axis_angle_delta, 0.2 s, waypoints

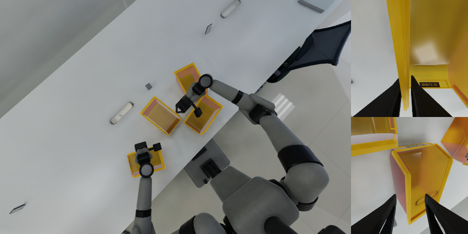R 476 -26 170, -3 54 -84, -23 81 53, 44. L 406 310 114, 8 24 -97, -94 34 0, 13. Camera 378 74 965, 9 -7 -99, -58 -81 0

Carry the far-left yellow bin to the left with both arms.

right position: 0.0 0.0 0.0; rotation: -0.84 0.33 -0.43 0.3; gripper: 4.4
left position: 0.0 0.0 0.2; rotation: 0.49 0.52 -0.70 0.6; gripper: 0.0
